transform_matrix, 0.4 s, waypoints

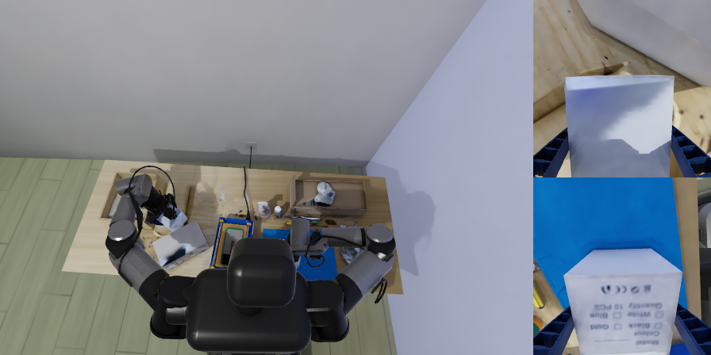R 222 -153 85, 0 1 -100, -97 26 1, 94. L 385 431 78, -14 -22 -97, -87 50 1, 95. Camera -11 -33 1299, 45 0 -89, 2 -100 2
right matrix: -0.262 -0.965 -0.004 0.222 -0.965 0.262 0.013 -0.153 -0.012 0.007 -1.000 0.085; gripper: 0.094
left matrix: -0.477 -0.869 -0.135 0.385 -0.839 0.495 -0.224 0.431 0.261 0.007 -0.965 0.078; gripper: 0.095

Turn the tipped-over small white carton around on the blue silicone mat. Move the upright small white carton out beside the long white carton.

right matrix: -0.258 -0.966 0.001 0.225 -0.966 0.258 0.000 -0.156 0.000 -0.001 -1.000 0.080; gripper: 0.101
left matrix: -0.479 -0.869 -0.127 0.386 -0.837 0.495 -0.232 0.429 0.265 -0.005 -0.964 0.073; gripper: 0.101
